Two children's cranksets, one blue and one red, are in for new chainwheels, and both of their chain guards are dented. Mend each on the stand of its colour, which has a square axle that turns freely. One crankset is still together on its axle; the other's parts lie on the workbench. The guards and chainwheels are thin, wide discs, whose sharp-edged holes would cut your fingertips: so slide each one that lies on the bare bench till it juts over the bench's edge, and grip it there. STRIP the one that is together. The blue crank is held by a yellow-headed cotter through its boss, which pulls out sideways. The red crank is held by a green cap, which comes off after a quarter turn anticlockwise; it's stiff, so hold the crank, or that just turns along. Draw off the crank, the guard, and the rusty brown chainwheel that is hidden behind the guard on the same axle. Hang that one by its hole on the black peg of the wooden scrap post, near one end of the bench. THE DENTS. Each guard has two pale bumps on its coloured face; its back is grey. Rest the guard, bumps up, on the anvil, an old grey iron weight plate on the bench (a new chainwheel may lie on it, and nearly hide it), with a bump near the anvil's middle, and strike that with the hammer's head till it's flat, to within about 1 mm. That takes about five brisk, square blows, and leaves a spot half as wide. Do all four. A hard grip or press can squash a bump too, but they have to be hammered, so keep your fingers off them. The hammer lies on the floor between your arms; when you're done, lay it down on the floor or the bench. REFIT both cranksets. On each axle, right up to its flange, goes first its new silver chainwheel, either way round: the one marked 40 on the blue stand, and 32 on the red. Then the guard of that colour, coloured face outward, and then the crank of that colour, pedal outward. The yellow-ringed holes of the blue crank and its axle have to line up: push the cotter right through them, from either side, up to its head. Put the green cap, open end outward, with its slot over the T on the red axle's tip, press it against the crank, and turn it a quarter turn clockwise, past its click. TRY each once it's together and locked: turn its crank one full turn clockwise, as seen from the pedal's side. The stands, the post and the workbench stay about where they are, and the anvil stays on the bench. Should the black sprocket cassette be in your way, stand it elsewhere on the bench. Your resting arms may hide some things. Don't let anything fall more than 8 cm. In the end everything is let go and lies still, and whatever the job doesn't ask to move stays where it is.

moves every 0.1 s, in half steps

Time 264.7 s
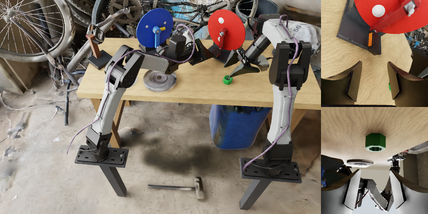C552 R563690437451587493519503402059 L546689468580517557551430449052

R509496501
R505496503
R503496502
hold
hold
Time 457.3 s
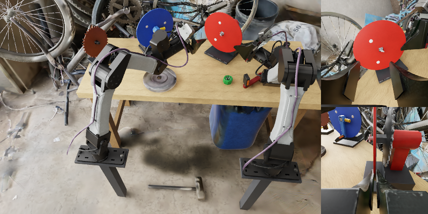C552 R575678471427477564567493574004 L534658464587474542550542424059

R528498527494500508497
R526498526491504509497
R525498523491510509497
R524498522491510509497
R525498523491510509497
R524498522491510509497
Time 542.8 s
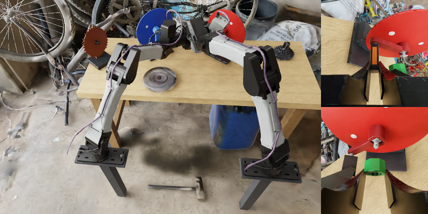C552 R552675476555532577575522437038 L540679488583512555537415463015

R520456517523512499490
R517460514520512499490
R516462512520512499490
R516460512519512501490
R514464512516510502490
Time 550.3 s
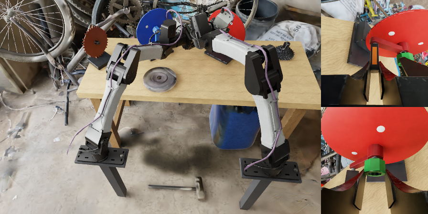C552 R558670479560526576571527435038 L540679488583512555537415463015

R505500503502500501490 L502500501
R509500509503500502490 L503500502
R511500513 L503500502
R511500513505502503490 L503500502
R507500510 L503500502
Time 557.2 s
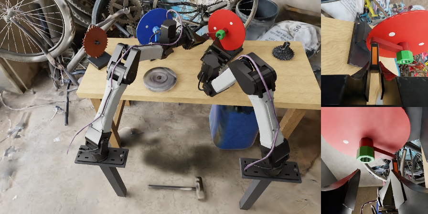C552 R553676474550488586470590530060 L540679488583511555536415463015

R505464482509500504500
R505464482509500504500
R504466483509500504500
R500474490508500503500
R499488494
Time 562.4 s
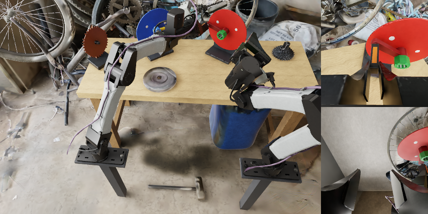C552 R575642430558486580471589536060 L541664488568512573569454443015

L591352417520502472490
L599388408516504477490
L600430407508506481490
L591476417502504487490
L575506433500502490490
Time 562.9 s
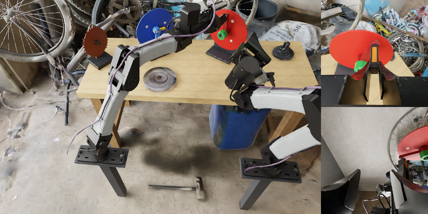C552 R575642430558486580471589537060 L557648472569500572564455438015

L565526446499500492490
L562538451497500490490
L562556451496500492490
L559572451496500492490
L552588458496500495490
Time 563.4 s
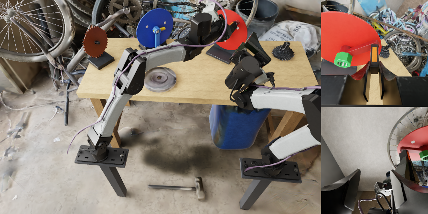C552 R575642430558486580471589537060 L566653463570498571563454437015

L544600465496500495490
L530582482
L516558494496496495490
L506532502496496495490
L503518507497496493490
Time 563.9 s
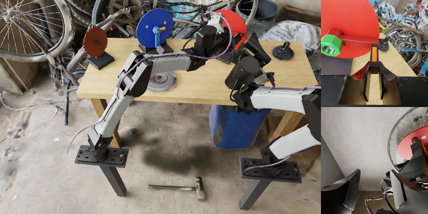C552 R574642430558486580471589537060 L570662459571499570562454436015

L503518507499496494490
L501518506499496494490
L501518506498496496490
L501518506
L500512507
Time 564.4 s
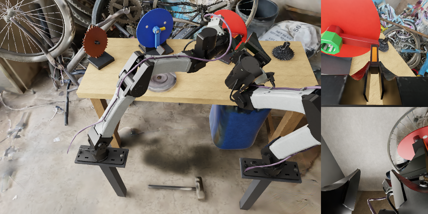C552 R574642430558486580471589536060 L571664459571498571562452437015

L499506504
hold
hold
hold
L502526501
L503554500
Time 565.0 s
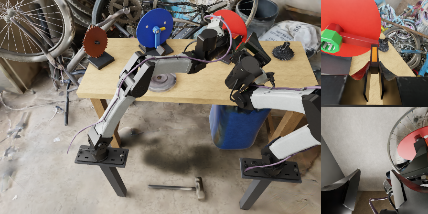C552 R574642430558486580471589537060 L571666458570498571561452437015

L496578509
L486592520
L475582529
L469564534
L465542536505502493490
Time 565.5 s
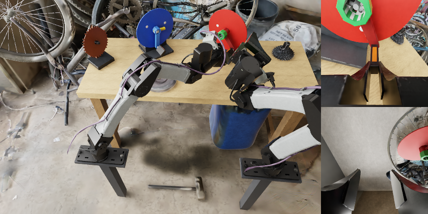C552 R574642430558486580471588537060 L566686464568502574566453441015

L467528536506504492490
L462518539506508492490
L461514541506510495490
L456504545505512496490
L455500546505512496490
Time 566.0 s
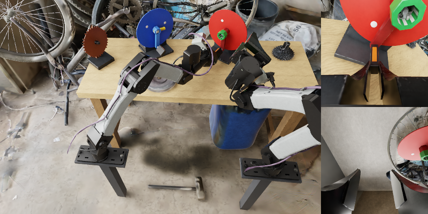C552 R574642430558486580471588537060 L556691474565499576566452442015

L451490549504512498490
L449482552503512500490
L448470549502510501490
L445458550499508502490
L448444546498506503490
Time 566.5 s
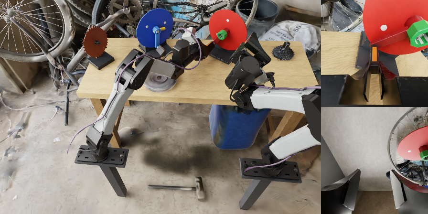C552 R574642430558486580471588537060 L548688482568495573562451438015

L448432546495506507490
L450414543497504508490
L452400540497502508490
L461386531498500506490
L468374524
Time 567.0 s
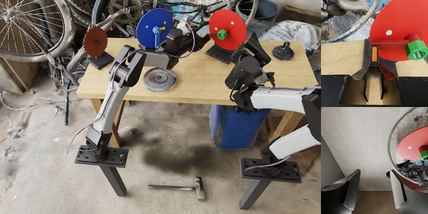C552 R574642430558486580471588537060 L542680488571498571561451438015

L483362510
L496350495
L509340480507498497490
L518330471511498495490
L535330454512500494490
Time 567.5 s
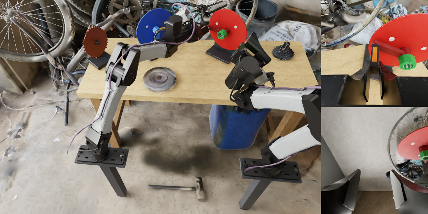C552 R574642430558486580471588537060 L540669490569505572565450442015

L549336437513502492490
L567352420513502492490
L579370409513506492490
L589400399510508493490
L591432395505512496490
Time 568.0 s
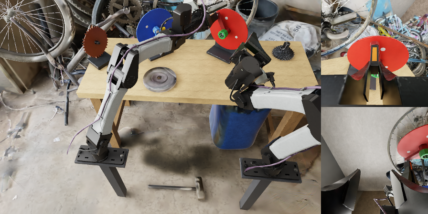C552 R574642430558486580471588537060 L550650482566497575565451441015

L585474401502510501490
L576502414497510505490
L565526426495508507490
L559540434495508507490
L556558439495506507490
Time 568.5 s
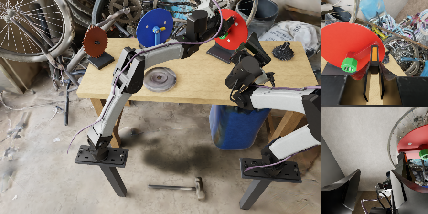C552 R574642430558486580471588537060 L563649468568494573562451439015

L553572442496506509490
L545586451496506509490
L535596461496504509490
L520602475496502509490
L509602487496500509490
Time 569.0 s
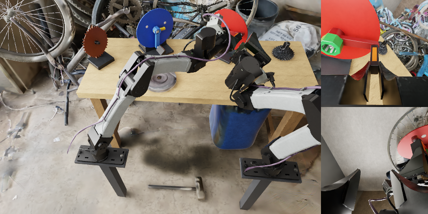C552 R574642430558486580471588537060 L571664459571495571560451437015

L494596505497498508490
L483588517499496504490
L474576526
L469566530
L464550533
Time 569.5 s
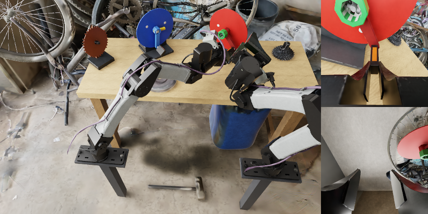C552 R574642430558486580471588537060 L567684464568500573564452440015

L463540535
L459528537504506498490
L458522539504508498490
L459512537504510498490
L463506535504512498490
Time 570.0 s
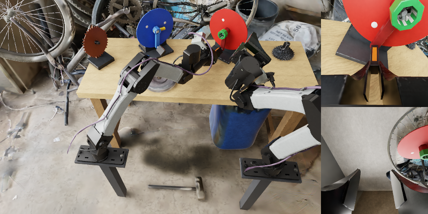C552 R574642430558486580471588537060 L556690474565499576566451443015

L480502518503514500490
L497502500502514501490
L509506487502514501490
L513506485500514503490
L513506485500514503490
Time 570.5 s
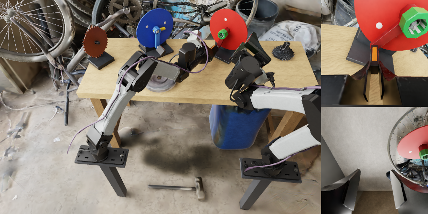C552 R574642430558486580471588537060 L553690477565497576566451442015

L513506485500514503490
L512506486500514503490
L511506488500512503490
L510504490500510503490
L506504492500508503490
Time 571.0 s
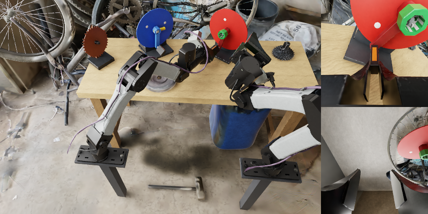C552 R574642430558486580471588537060 L554690476567498574564451441015

L506504492500508503490
L506504492500508503490
L505504493500506503490
L505504493500506503490
L505504493500506503538
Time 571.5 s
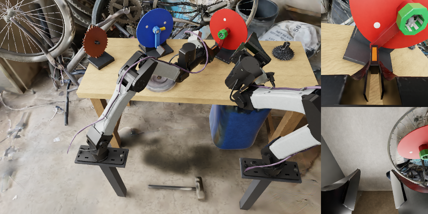C552 R574642430558486580471588537060 L554690476568498574564451440018

L505504493500506503538
L502504497500504503530
hold
L498502503
L497502505
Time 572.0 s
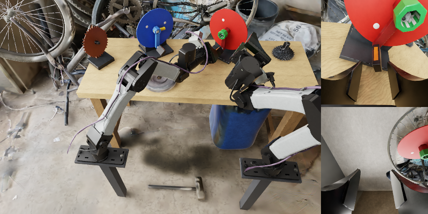C552 R574642430558486580471588537060 L555691475570498571562452438051

L497502505
L482502485
L467502464
L456494452
L455484449
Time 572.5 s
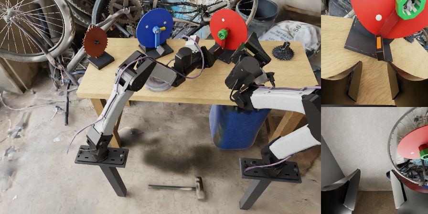C552 R574642430558486580471588537060 L550693470570498571562453437051

L471484465
L486482482
L493482493
L495482494
L497482493
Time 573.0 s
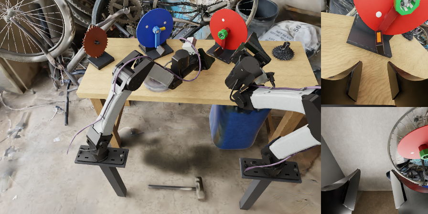C552 R574642430558486580471588537060 L547693468570498571562453437051

L497482493
L496484495
L498484496
L502482497
L504482498
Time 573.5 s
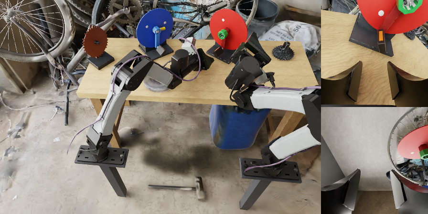C552 R574642430558486580471588537060 L546694468569500572564453439051

L505482496
L505480496502502494500
L506482499502502494500
L503486500
L502488501
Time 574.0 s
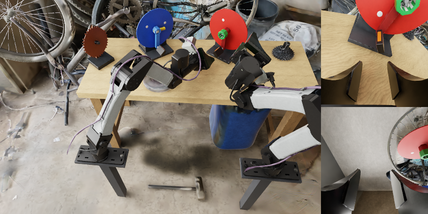C552 R574642430558486580471588537060 L546693467569500572564453439051

L502488501
L502490501
L502490501
L500490503
L500490503
L502490501
L502490501
L500492503
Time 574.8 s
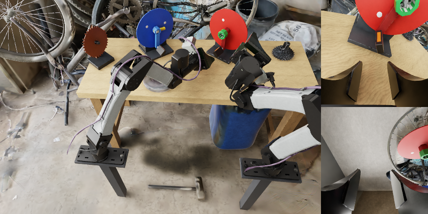C552 R574642430558486580471588537060 L546692467569499572563452439051

L500492503
L502494501
L502496501
hold
hold
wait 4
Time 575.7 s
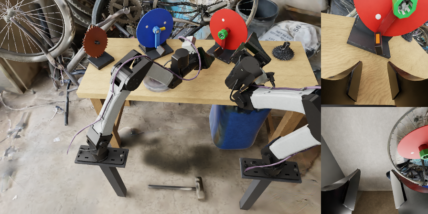C552 R574642430558486580471588537060 L547691467569498572563452439051

hold
hold
hold
hold
hold
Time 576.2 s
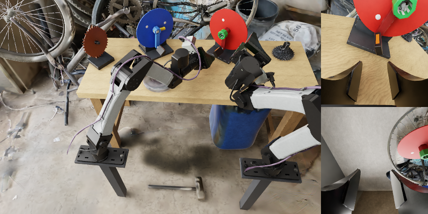C552 R574642430558486580471588537060 L547691467569498572563452439051

hold
hold
hold
hold
hold
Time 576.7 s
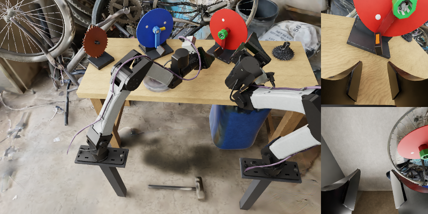C552 R574642430558486580471588537060 L547691467569498572563452439051

done
